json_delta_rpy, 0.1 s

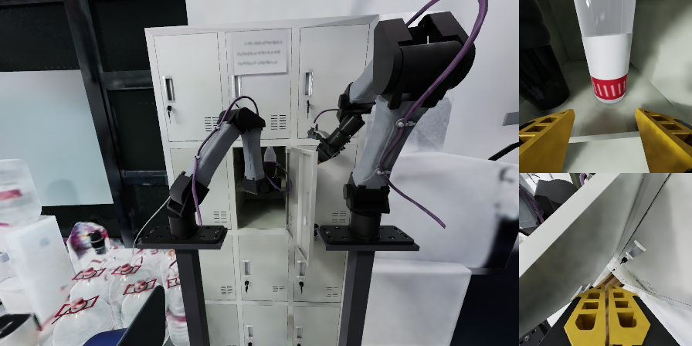R 244 -178 164, 42 48 -77, 75 -66 0, 0. L 441 7 29, 98 -4 -18, -5 -100 -6, 74. Camera -395 7 274, 97 5 -23, 5 -100 -3

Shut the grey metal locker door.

{"left": {"position": {"x": -8.7, "y": 0.1, "z": 3.6}, "rotation": {"roll": 0.0, "pitch": 0.3, "yaw": -0.1}, "grip": 0.81}}
